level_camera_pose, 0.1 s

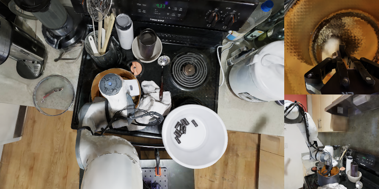R -98 828 84, -2 100 0, -82 -1 57, 14. Camera 861, 1 99 11, 100 -1 0
R476707271498600500418499557014

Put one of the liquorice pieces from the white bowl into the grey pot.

R476707271500600500418500557000
